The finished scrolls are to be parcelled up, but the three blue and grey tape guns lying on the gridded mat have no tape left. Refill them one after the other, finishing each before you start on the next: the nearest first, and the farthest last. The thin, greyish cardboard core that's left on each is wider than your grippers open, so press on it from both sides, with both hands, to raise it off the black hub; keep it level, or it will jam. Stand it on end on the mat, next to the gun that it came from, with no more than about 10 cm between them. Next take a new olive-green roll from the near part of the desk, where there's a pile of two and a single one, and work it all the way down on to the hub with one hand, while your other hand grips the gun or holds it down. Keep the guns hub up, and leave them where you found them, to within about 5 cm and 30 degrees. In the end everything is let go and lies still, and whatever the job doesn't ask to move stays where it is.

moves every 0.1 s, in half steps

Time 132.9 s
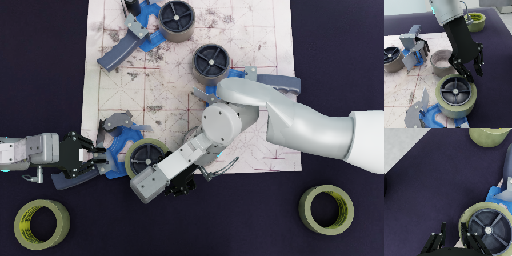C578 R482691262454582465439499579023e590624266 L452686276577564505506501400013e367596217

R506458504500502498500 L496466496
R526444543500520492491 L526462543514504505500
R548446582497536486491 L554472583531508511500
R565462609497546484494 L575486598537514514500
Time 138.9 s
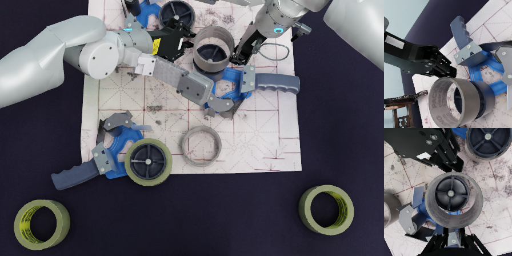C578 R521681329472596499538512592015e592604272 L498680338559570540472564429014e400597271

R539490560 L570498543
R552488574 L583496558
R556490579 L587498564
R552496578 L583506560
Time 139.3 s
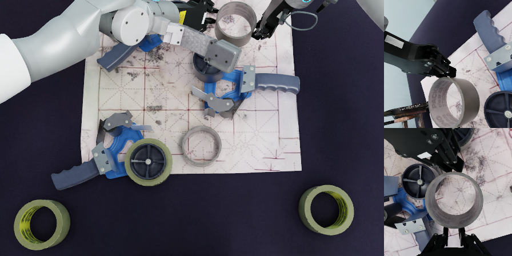C578 R533681343472596499537512592015e588600275 L511680352560570540472565429014e414601278

R545504570e443490525 L577514554
R524528547 L558540531
R509548530 L543558514
R494564510 L528572495
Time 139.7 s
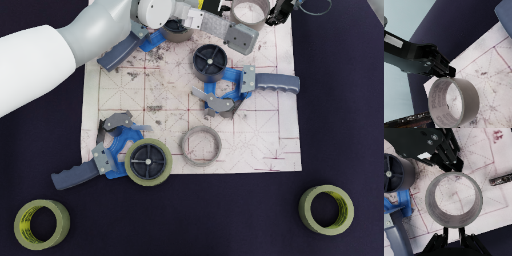C578 R540686352472596500538511592015e580602278 L518686361560569540472565429014e427607282

R488566501 L521574485
R484546499 L517554481e520542493
R484526499 L517534481e512530493
R486508501 L519512485
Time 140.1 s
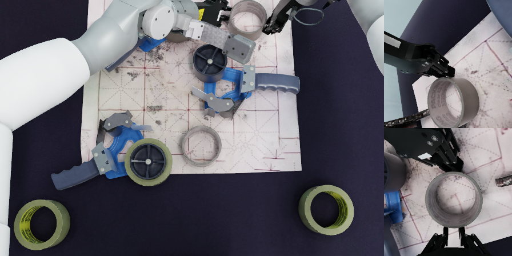C578 R540697352472596499538512592015e575608278 L518697361559570540472565429014e431614280

R486500501 L519504485
R486496503 L519502485
R486496501 L519502483
R486496501 L519500483
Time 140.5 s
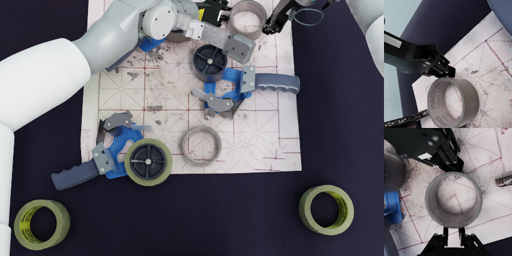C578 R540697352472596499538511592015e574608278 L518697361559570540472565429014e431614280

R486496501 L519500483
R486496501 L519500483
R486496501 L519500483
R488496499 L515500485
R490496498 L511500485
R496496496 L504500490
R500494496 L494500494
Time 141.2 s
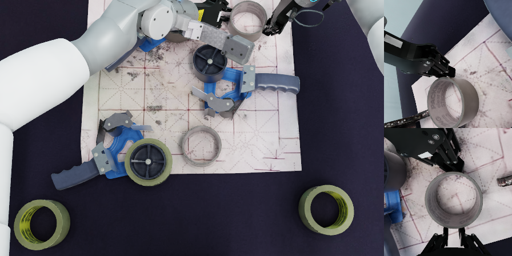C578 R541697351472596499537512592015e576607278 L518697361561569539471565429014e430614280

R504478498 L482474499
R506462498 L470448501
R501434486502498508500 L453424482494496500524
R493416472507496514500 L440420455490494498524
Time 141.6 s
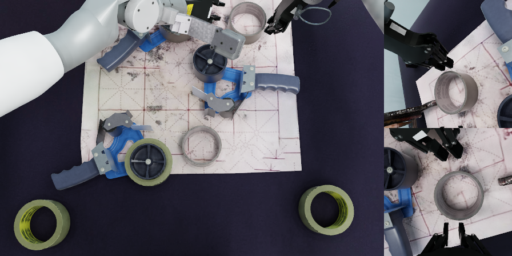C578 R540691349470595499535512593015e582604277 L512689358560571537472562427022e422609280

R485424445515492529500 L429420431488494499515
R476440417520486541500 L420422418486494499500
R475470391520482549500 L415432410484494499500e387464439
R470488383523480553500 L413442408484494499500e394474429
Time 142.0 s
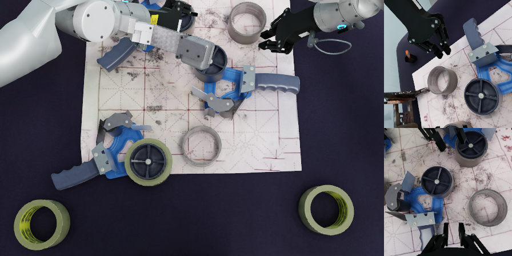C578 R534678335445583507523506597015e607603262 L497675342559574532475554420037e400598272

R477502391518484545500 L411460406484492499500
R481504407516488539500 L409472404482492499500
R491504448509494522500 L405488399480492499500
R505508482 L403496399482490499500
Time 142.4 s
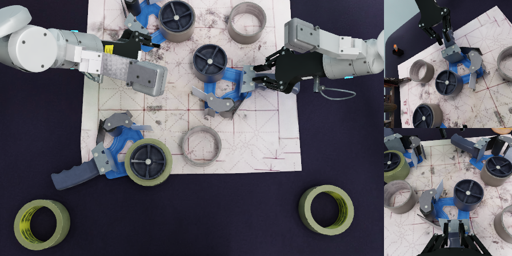C578 R529678317424564510512500599015e618607246 L476669320558578525481542411037e380595252

L403500397482490499500
L403500397480492499500
L405498399480492499500
L405498401482490499500
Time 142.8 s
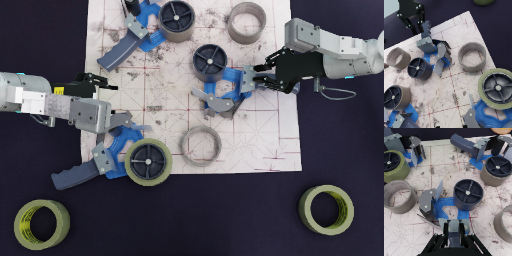C578 R529678317424564510512500599015e618607246 L459670301557580517485530406037e370595231

L405500401482490499500
L405504399482490497500
L407514402482490497500
L409526404482488499500
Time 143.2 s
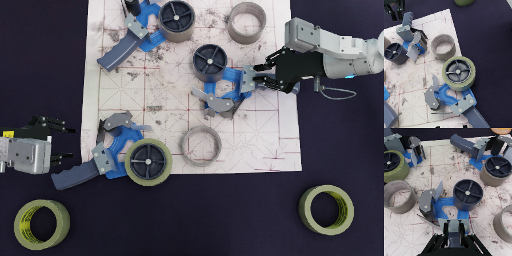C578 R529678317424564510512499599015e618607246 L437671278557582509492516402037e368597201

L411542406482488499500e517480405
L413554406482490499500e518468425
L415562410480492501500
L422562416482492501500
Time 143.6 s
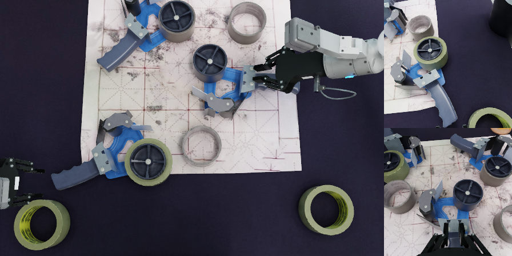C578 R529678317424564510512499599015e618607246 L421682261557582503497505400037e371593187

L445544439488494501500
L464528458492494500500e504476494
L485514481e500480504
L494506490
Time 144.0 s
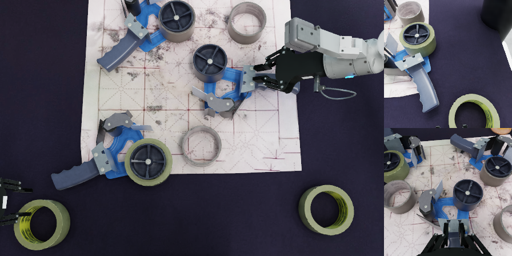C578 R529678317424564510512499599015e618607246 L414687253557582500500500400037e372590185

hold
hold
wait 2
R494506500 L506506500
R490514500 L514514499
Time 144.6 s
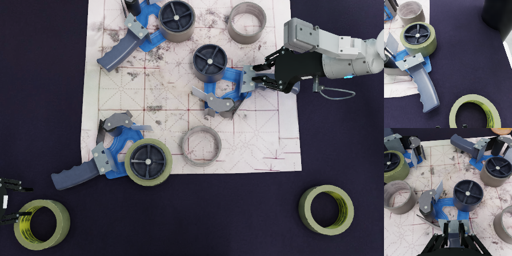C578 R529679317424564510512499599015e618608247 L415687254557582501501501400037e372590185

R486528503 L520524497
R484538503 L524532497
R488536501 L516532495
R494530498 L506530494
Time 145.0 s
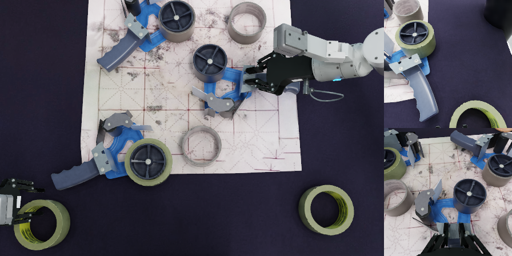C578 R526684318424564510512499599015e616610249 L418693254557582501500501400037e371590189

R500520500 L500522496e493496524
R500514500 L500516498e495494522
R502510500 L500508498498502500462
R504510498 L500504498498500500462
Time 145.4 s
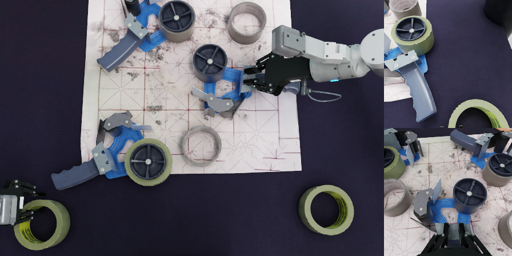C578 R526685318423563510512499599015e615611249 L418696253557582500500500400019e370590192

R504510498 L502500500500500500476
R504510498 L500500500500500500487
R504510498 L500500500500500500487
R504510498 L500500500500500500487
R504510498 L504470504
R504510498 L508440508
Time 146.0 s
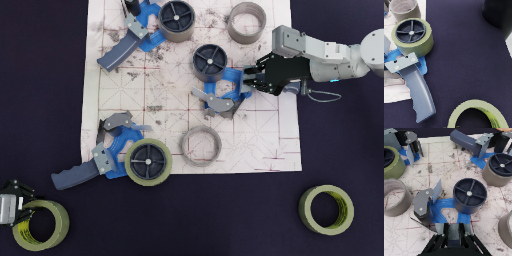C578 R526685318423563510512499599015e615611249 L419692253557582499500499400013e370589191

R504510498 L526406533502500498490
R504510498 L541388552
R504510498 L549380562506500498490
R504510498 L551380562506502496490e495498518
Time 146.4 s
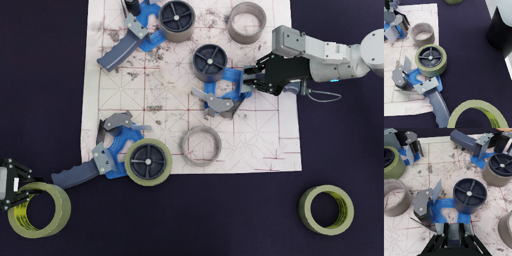C578 R526685318423563510512499599015e615611249 L427670262559581500501499400013e371590189

R504510498 L553390563504502496490e488500543
R504510498 L555402561
R504510498 L566422571502502498490
R504510498 L576438582504504496490
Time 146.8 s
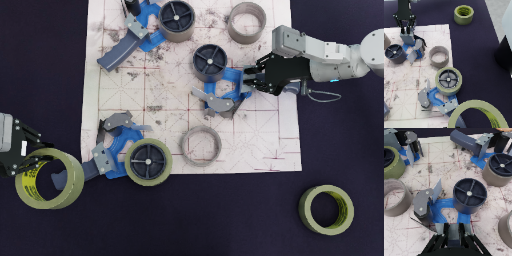C578 R526685318423563510512499599015e615611249 L439653276560580499501498400013e368593202

R504510498 L585464592504504494490
R504510498 L591482598504502494490
R504510498 L595492599502502494490
R504510498 L597494599502502494490
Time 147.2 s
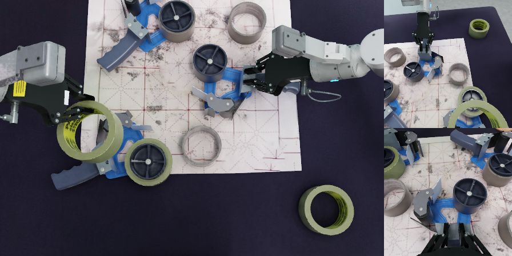C578 R526685318423563510512499599015e615611249 L454649293563578500500500400013e368598225

R504510498 L597496601500500492490
R504510498 L597498601500500492490
R504510498 L593510598502502494490
R504510498 L591520594500502494490
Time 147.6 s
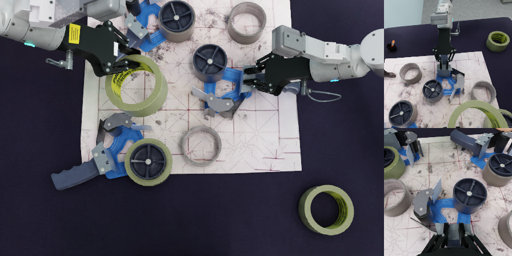C578 R526685318423563510512499599015e615611249 L476650315567574500500500400013e381603252

R504510498 L584542588
R504510498 L580560584500500496490
R504510498 L574580576e583548564
R504510498 L570592573500500496490
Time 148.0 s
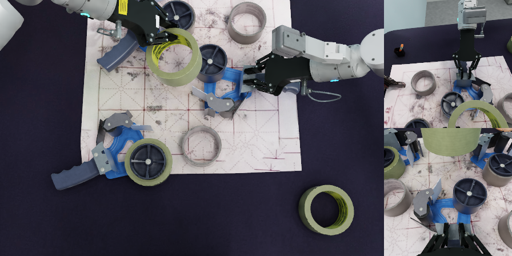C578 R526685318423563510512499599015e615611249 L491663333569573500500501400013e397610267

R504510498 L569586555498500494490
R504510498 L564578545
R504510498 L547554524
R504510498 L534532508
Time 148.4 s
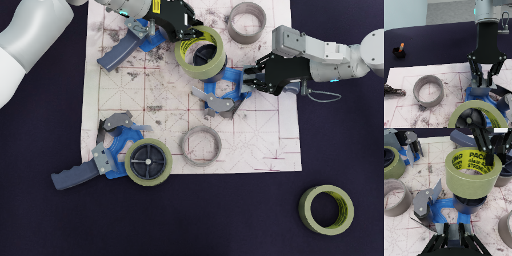C578 R526685318423563510512499599015e615611249 L502676340570571500500500400013e410617274

R504510498 L516514503
R504510498 L508504500
R504510498
R504510498
R504510498
R504510498
R504510498
R504510498
R504510498 L502506500
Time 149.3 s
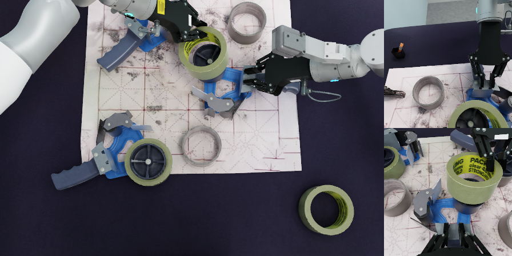C578 R526685318423563510512499599015e615611249 L504678340570571500500500400013e412617274

R504510498 L504512500
R504510498 L502512500
R504510498 L502512500
R504510498 L504514500
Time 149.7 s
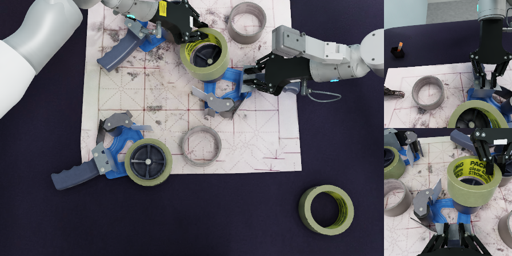C578 R526685318423563510512499599015e615611249 L504680340570571500500500400013e413618274

R504510498 L504514498
R504510498 L506510498
R504510498 L510508500
R504510498 L510508500
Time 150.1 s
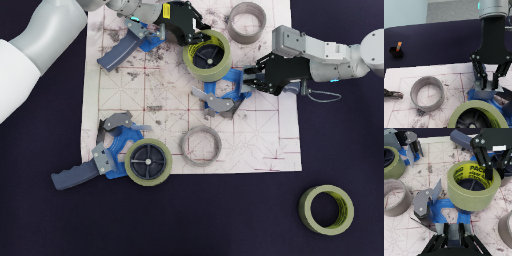C578 R526685318423563510512499599015e615611249 L506682340570571500500500400013e414619275

R504510498 L508512500500500508490
R504510498 L506514500501500516490
R504510498 L506508498499500514490
R504510498 L504502500
